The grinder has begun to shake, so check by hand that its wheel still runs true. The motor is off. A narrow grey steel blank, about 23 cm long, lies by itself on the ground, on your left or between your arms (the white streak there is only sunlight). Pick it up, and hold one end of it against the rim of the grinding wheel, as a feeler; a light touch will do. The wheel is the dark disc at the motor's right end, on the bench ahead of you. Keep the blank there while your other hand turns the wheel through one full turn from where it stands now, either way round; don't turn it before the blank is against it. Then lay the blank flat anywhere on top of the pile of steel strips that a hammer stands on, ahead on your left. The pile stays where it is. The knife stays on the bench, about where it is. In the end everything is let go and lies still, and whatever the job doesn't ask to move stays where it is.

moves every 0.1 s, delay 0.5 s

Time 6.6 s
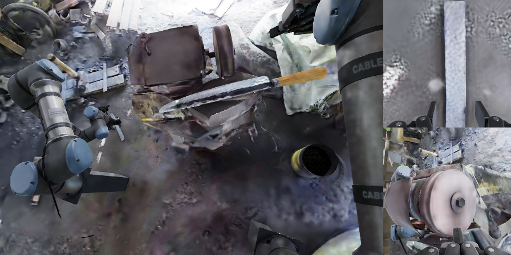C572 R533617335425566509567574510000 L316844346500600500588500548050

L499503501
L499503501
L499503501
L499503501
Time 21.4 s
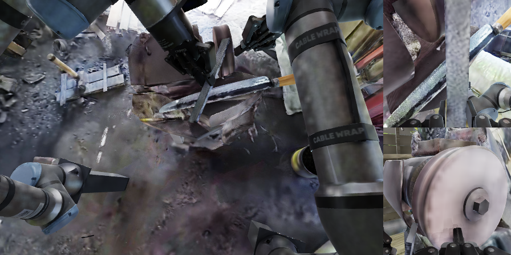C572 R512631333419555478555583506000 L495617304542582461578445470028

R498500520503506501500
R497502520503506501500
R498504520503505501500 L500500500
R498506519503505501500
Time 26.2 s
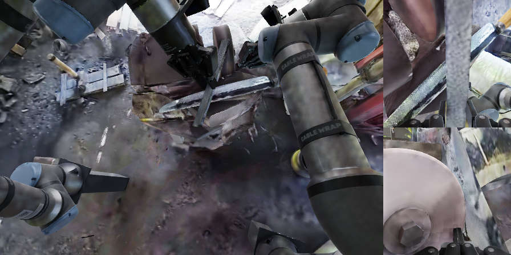C572 R511654334419555479555583505000 L495619303542582461578445470028

R500480492 L500501499
R500479494499498500500 L501500499
R500478496
R500478497 L501500500
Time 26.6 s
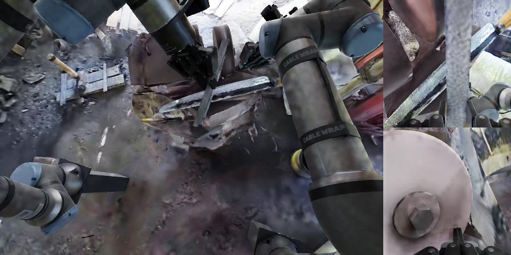C572 R512651330420555474555583505000 L495619303542582461578445470028

R500478499
R500478500 L500500500
R500478502
R500478504 L500501500
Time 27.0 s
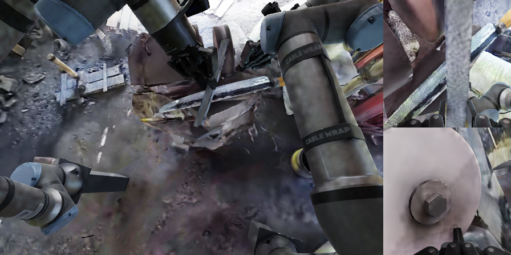C572 R512647328421555472556583505000 L496620303542582461578445470028

R500479506502501501500
R500480507
R500481509502502501500 L500501499
R500481510502503501500
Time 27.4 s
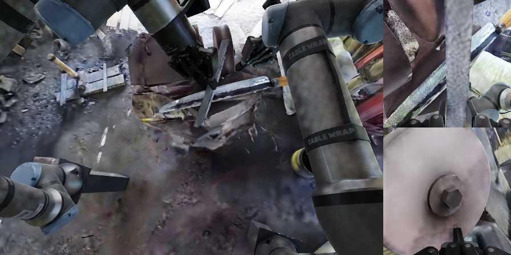C572 R513642327421555471556583505000 L496620303542582461578445470028

R500486508502503501500
R500490506
R500494504
R500496502
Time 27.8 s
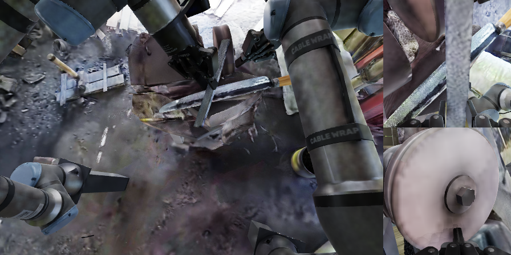C572 R513638328421555472556583505000 L496620303542582461578445470028

R500497502
R500498501
hold
hold
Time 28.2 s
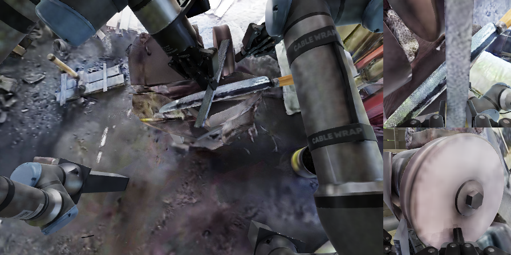C572 R512634330420555474555583505000 L496620302542582461578445470028

hold
R503497501 L497489496
R506496501 L495479492
R512493502 L486458486
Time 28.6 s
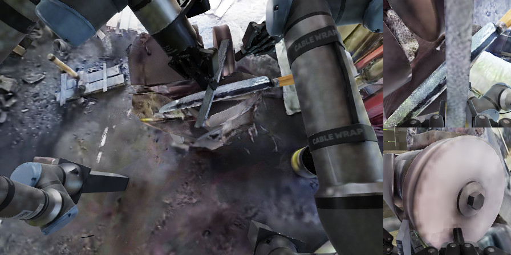C572 R512633330420555475555583506000 L496620302542582461578445470028

R518492502 L478439482
R524490502 L460426491500499502490
R529488502 L445419501500497503490
R534483501501501499500 L428433523500496504490
R537479499502502498500 L416449540500495505490
R540474496504505496500 L408471554500494506490
R541470493506507494500 L404487563500494506490
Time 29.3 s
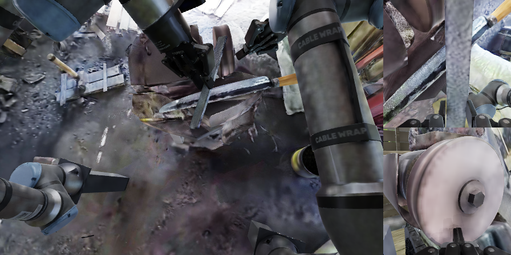C572 R514632331420554475555583506000 L493612300542582461578445470028

R541465490508509493540 L403500568500494506490
R541463488509510493540 L402508571500494506490
R540462487509510493540 L402515572500494506490
R540463486509510492540 L402519573500494506490
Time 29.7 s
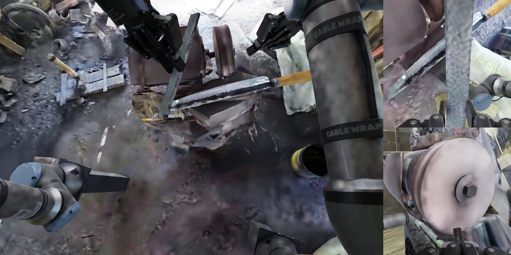C572 R521628331420555476555583506000 L477595303541583462581448472028

R538464487509510493540 L404526572500494506490
R536466487509509493540 L405531572500494506490
R532469489508508494540 L408541570500494507490
R529472489507508494540 L411549568500494507490
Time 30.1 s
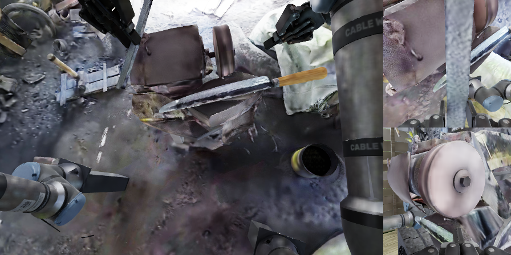C572 R531620329422560485560580507008 L454593319538585464584452476028

R525476491506507495534 L415559566500494507490
R522480492505506495519 L418566565500494506490
R518485494504504496508 L422573562500494506490
R514488495503503497507 L425578560500494506490
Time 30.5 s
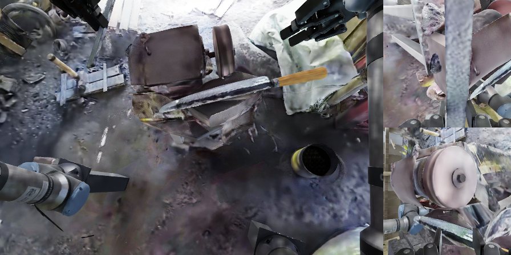C572 R540611326425565495565576508047 L431599337536587466588456481028

R510492497502502498500 L428584558500494506490
R507494498 L430588556500494506490
R505496499 L433591555500493506490
R503498500 L435594553500493506490
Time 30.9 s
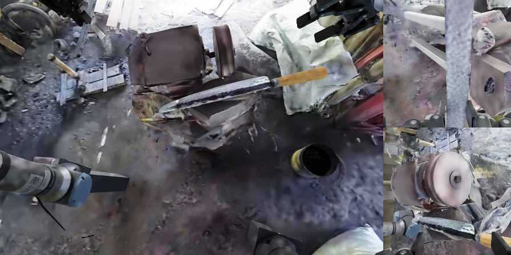C572 R546605324427569503569572508083 L411612353532589468591462485028

R502499500 L438596551500493506490
L440598550500494506490
L442600548500494506490
L443601547499494506490
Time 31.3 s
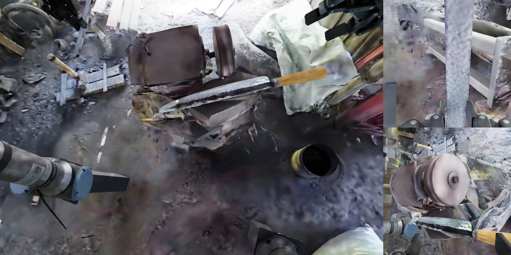C572 R548603323429570506570571508087 L395628365530591470593466489028

L444603546499494507490
L445604545499494507490
L447605544500494507490
L448606543500494506490
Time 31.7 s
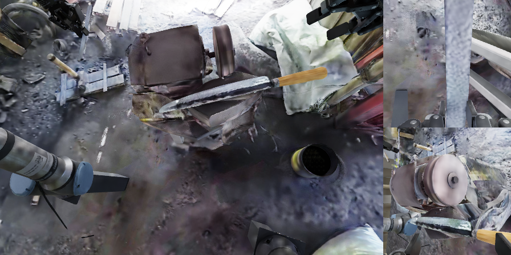C572 R549603323429570506570571508087 L378653379527592472596471495028

L449607542500494506490
L450608541500494506490
L450608541500493506490
L451608541500493506490
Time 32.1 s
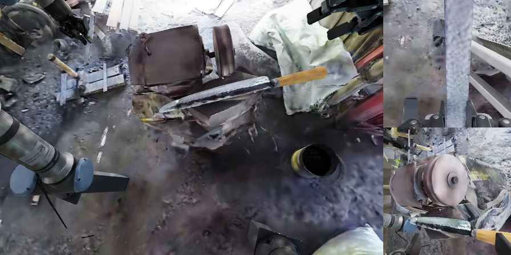C572 R549603323429570507570570508087 L365677391523593473597476500028

L451608541500493506490
L451608542500494506490
L451608541500494506490
L451608541500494506490
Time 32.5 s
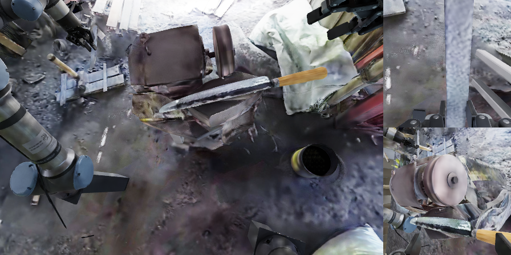C572 R549603323429570507570570508087 L353702401519595474598481504028

L451608541500494507490
L451608541500494507490
L451608541500494507490
L451608541500493506490
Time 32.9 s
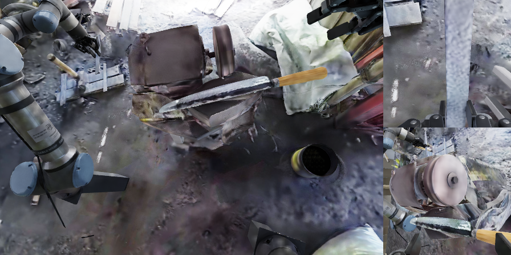C572 R549603323429570507570570508087 L341728411516596475599486510028

L453610539500493506490
L455611537500493506490
L461607531500494505490
L467603525500495505490
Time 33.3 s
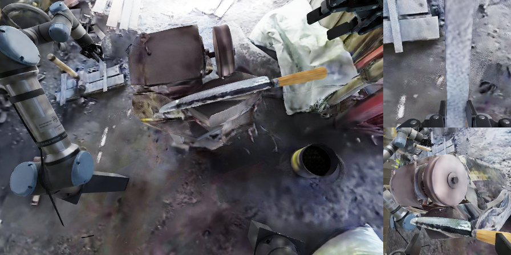C572 R549603323429570507570571508087 L329753421512596476599492514028

L474596519500497503490
L480591514500498502490
L485587510
L489584506
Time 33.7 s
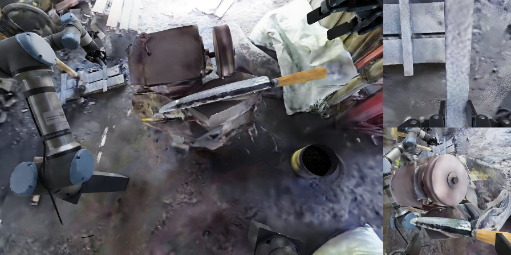C572 R549603323429570507570571508087 L318779431508597476598497520028

L493572503
L496561501
L498542500
L498527499
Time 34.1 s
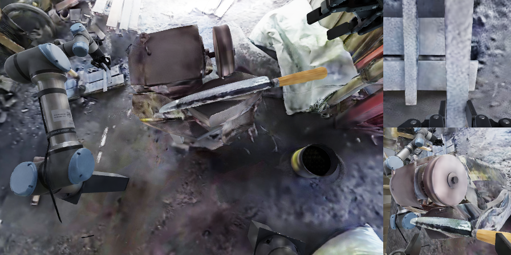C572 R549603323429570507570571508087 L312800436506597477597499523028

L499516498
L499509498
L499505498
L499504498
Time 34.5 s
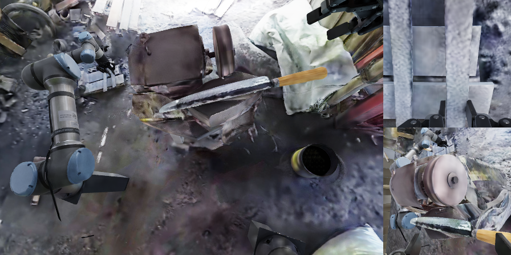C572 R549603323429570507570571508087 L310819438506597477597500523028

L499503498
L499502499
hold
hold
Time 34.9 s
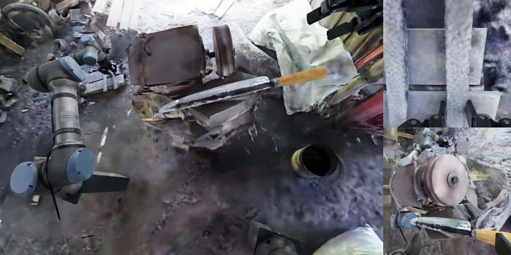C572 R549603323429570507570571508087 L310824438506597477597500523028

hold
hold
L501500500
L501501499
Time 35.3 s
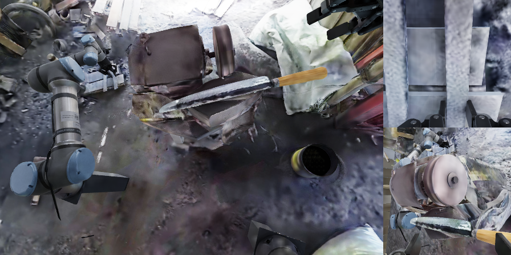C572 R549603323429570506570571508087 L309825438506597477597500523028

L501502499500501500490
L501503499
L501503499500502500490
L501504498
L501504499
L501504499500502500490
L501504499
L501504500
L501505500
L501504500
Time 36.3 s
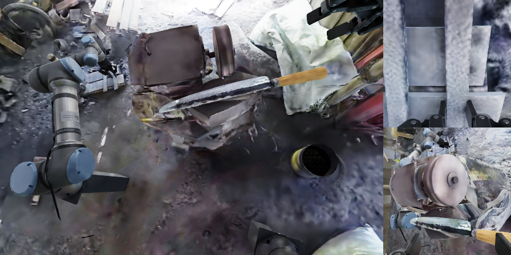C572 R549603323429570506570571508087 L309826437505597476597500522028

L501504500
L501505500
L500500500
hold
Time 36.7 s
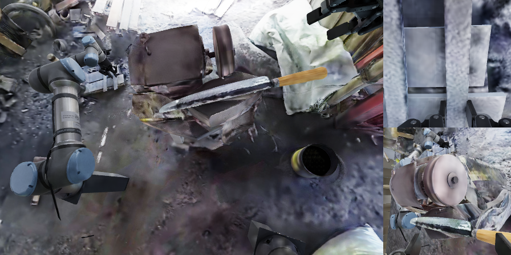C572 R549603323429570506570571508087 L309826437505597476598500521028

L500499499
L500498499
L501497498
L501497498
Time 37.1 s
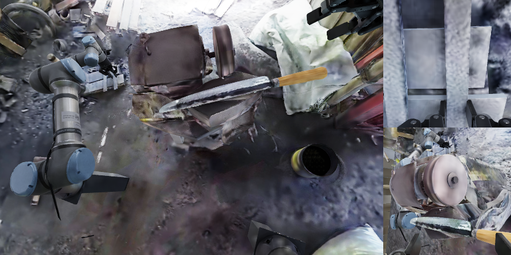C572 R549603323429570506570571508087 L309827437505597476598500521028

L500497499500500500514
L500497500500500500514
L500497501500500500514
L500497502500500500514
L500488501500500500511
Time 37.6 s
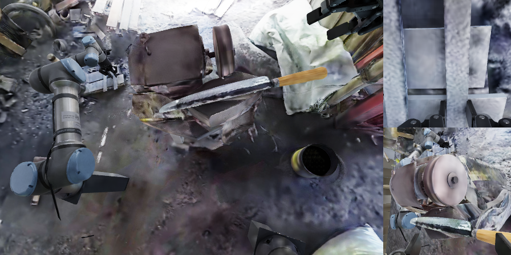C572 R549603323429570506570571508087 L309827437505597476598500521028

L500480500
L501458497
L502441493
L504422484500500500540
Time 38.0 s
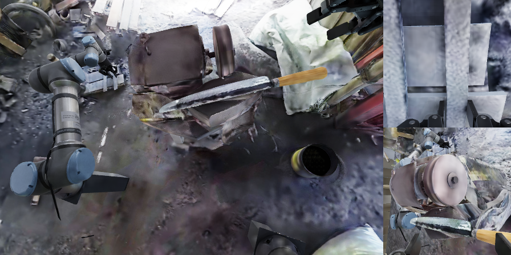C572 R549603323429570506570571508087 L309826437505597476598500521036

L505409475500500500540
L506408469500500500540
L507411465500500500540
L506427469500500500533
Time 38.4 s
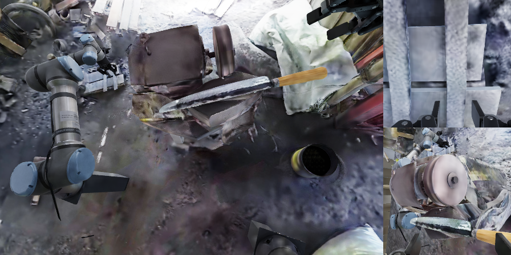C572 R549603323429570506570571508087 L309821437505597476598500521041

L505443474500500500518
L503463482500500500505
L502478489500500500506
L501489494
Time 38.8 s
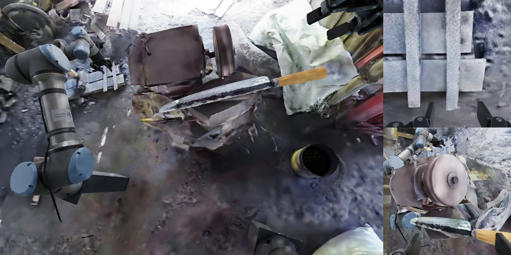C572 R549603323429570506570571508087 L310801432505597476598500521062

L501495497
hold
hold
L500502500
